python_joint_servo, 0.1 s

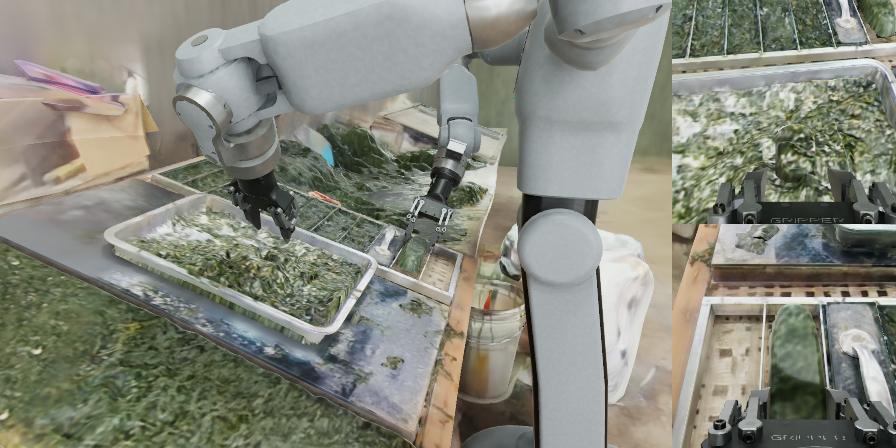R joints -155 -52 69 129 51 -17 19, 274 23 88, 22 63 -74, 96 1 30, 45. L joints 126 3 -74 -81 -38 -26 71, 432 400 217, 17 -65 -74, -95 9 -29, 52. Camera 103 1061 437, 31 -91 -27, -95 -33 0
right.servo_j([-2.713, -0.907, 1.206, 2.247, 0.892, -0.292, 0.333])
right.gripper.move(0.045)
left.servo_j([2.201, 0.060, -1.286, -1.414, -0.664, -0.454, 1.231])
left.gripper.move(0.052)

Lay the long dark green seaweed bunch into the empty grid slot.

right.servo_j([-2.720, -0.955, 1.166, 2.204, 0.900, -0.242, 0.359])
right.gripper.move(0.000)
left.gripper.move(0.053)
